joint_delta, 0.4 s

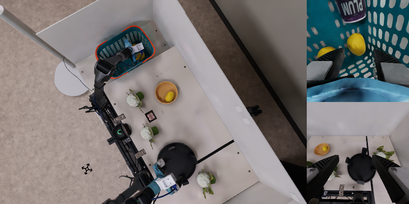R joints -1 40 -66 2 70 1, 204 -278 474, 78 3 -63, 2 -100 -2, 96. L joints 28 121 -65 40 16 3, 379 539 87, 29 36 -89, 14 90 41, 59. Camera 226 -17 1597, 6 9 -99, 86 -51 0

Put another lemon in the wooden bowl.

L503517493526490480501
